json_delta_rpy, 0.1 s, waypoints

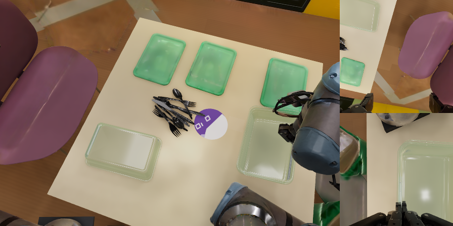R 260 -369 133, -7 -17 -98, 34 92 -19, 3. L 375 359 431, 50 -1 -87, 1 100 0, 87. Camera 67 -5 769, 42 -1 -91, -1 -100 0

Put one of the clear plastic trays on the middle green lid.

{"right": {"position": {"x": -1.4, "y": 32.5, "z": 18.1}, "rotation": {"roll": -10.8, "pitch": 3.7, "yaw": -16.2}, "grip": 0.00}}
